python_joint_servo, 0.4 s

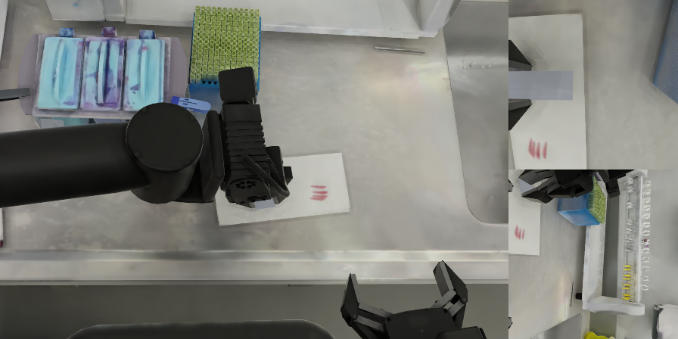R joints 69 -8 -7 -150 -9 3 5, 262 -235 131, 96 12 -25, 13 -99 0, 107. L joints -69 17 -94 -94 157 5 71, 378 -86 32, 2 -21 -98, 11 -97 21, 29. Camera 124 -4 850, 34 -8 -94, -2 -100 8
right.servo_j([1.210, -0.134, -0.125, -2.613, -0.150, 0.060, 0.081])
right.gripper.move(0.107)
left.servo_j([-1.209, 0.305, -1.634, -1.649, 2.737, 0.086, 1.231])
left.gripper.move(0.029)

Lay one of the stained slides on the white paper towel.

left.servo_j([-1.200, 0.299, -1.637, -1.644, 2.729, 0.078, 1.227])
left.gripper.move(0.018)
